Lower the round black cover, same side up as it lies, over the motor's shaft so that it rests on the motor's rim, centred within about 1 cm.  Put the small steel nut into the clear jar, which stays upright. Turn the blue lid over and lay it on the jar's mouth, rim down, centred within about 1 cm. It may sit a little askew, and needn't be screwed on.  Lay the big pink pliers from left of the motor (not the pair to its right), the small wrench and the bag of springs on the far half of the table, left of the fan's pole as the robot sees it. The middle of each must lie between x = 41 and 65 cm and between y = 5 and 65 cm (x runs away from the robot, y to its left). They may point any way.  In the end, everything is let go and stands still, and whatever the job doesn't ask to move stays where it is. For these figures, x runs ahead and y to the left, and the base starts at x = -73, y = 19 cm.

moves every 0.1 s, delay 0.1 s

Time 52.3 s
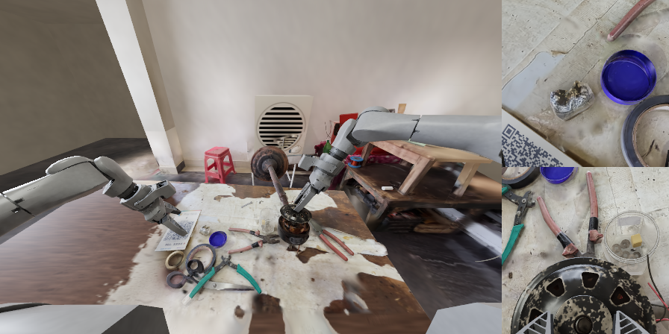C530 R550615355454589491526523594045e625533293 L426634348535590524558500418119e381544248 E500530

R499514496
R499520494
R499525492
R499528492
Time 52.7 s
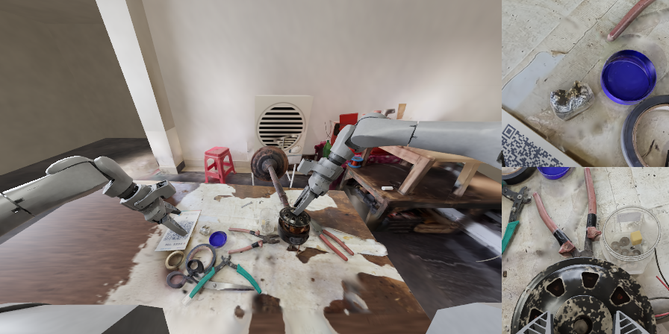C530 R550621355454589492526522594045e625535292 L426634348535590524558500418119e381544248 E500530

R499521493
R500514495
R500506496499500500518
R500503497499500500518
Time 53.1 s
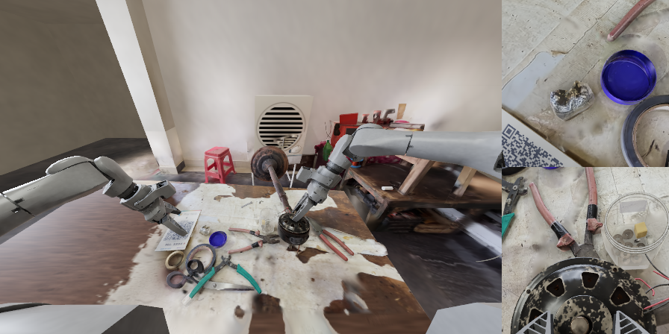C530 R549628353454589492526522594045e625538291 L426634348535590524558500418119e381544248 E500530

R500502498499500500517
R500502498499500500505
R500502497
R500502496
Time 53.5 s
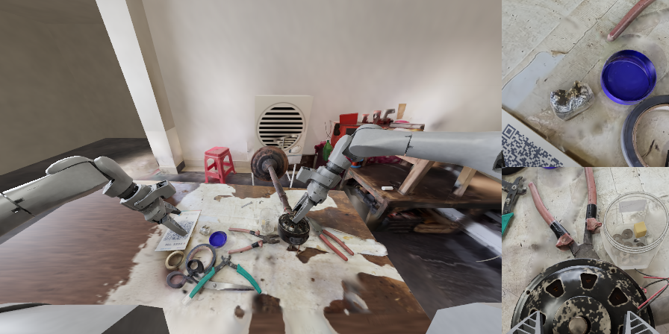C530 R550628353454589492526522594061e625538291 L426634348535590524558500418119e381544248 E500530

R500501497
R499500498
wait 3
R500493501 L503502503500505501500
R501486502 L507503507499509502500
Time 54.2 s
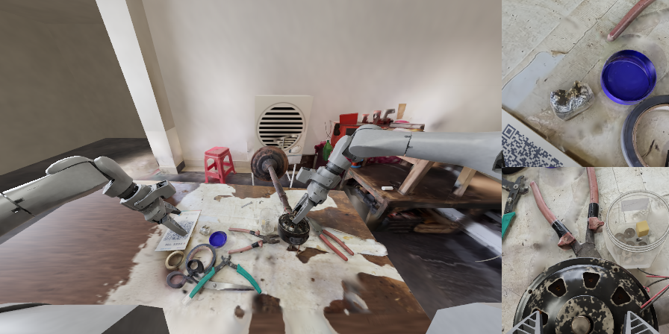C530 R549628353454589491526523594061e625538291 L426634348535590524558500418119e381544248 E500530

R502469509 L509499516500515503486
R503455514 L511494526502520504486
R509455514 L512489535504523505484
R514462511 L518487538504524504490
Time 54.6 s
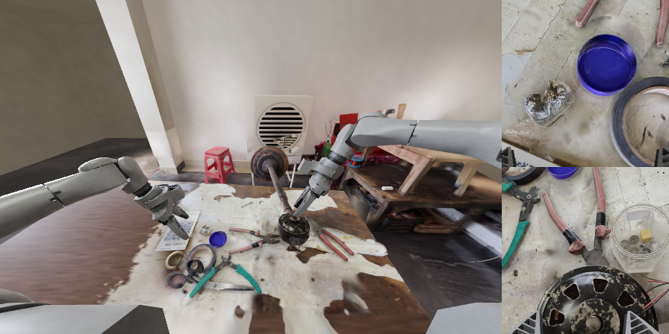C530 R550617353454588489525525593061e625534293 L431640349534593510535497406101e383542262 E500530

R514474508 L520489534504523503487
R512483507 L515487535504520503492
R508491505 L513491534504520504487
R505496505 L515491537504521504490
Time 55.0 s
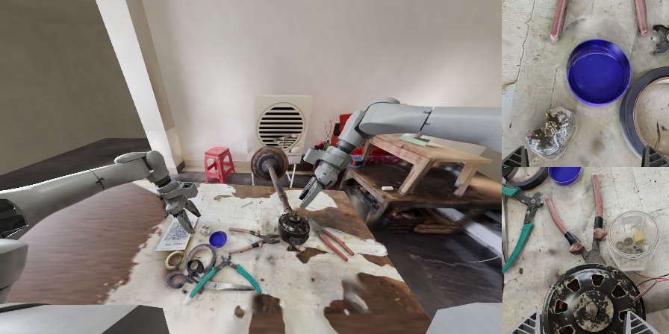C530 R554608354454588490525524594061e626530292 L437644356530595498504497400082e388541279 E500530

R503498504e501491499 L513503529504516503492
R503499504e501490499 L510510525504511501500
R500492509503500500500 L506518509501506500500e512499516
R500495506 L504517502e507495511
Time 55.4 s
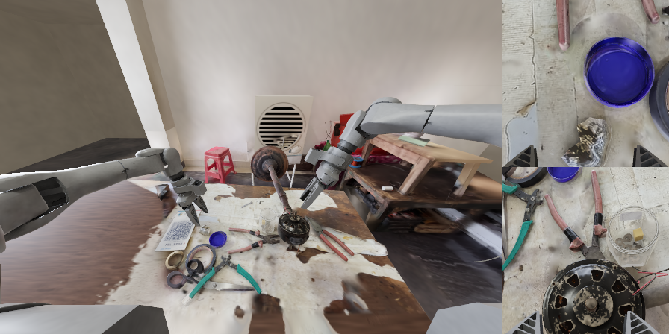C530 R555608354454588490525524594062e626528291 L441648365526596495484499401072e395538292 E500530

R501499503 L501500508
R502501501 L502497505
R502501501 L502499501
hold
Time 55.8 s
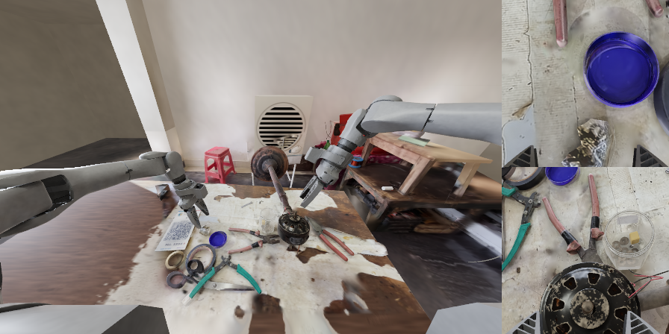C530 R555607355454588491526523594062e626528291 L441651366526596495483500401072e396537294 E500530

hold
hold
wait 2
L500508500500503500500
L500517500500507500500
